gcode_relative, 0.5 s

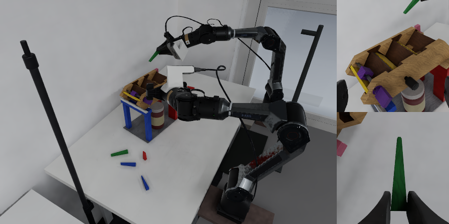R 503 -79 313, 87 23 -43, 30 44 85, 14. L 336 191 322, 73 -61 -31, -67 -73 -15, 88. Camera -27 787 775, 38 -68 -63, -87 -49 0

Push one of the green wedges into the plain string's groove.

T1 G91 G1 X-14.9 Y31.9 Z-2.8 A-8.6 B-1.8 C7.1 S0.0
T2 G91 G1 X-0.2 Y-0.2 Z-0.2 A0.2 B0.1 C-0.2 S87.8
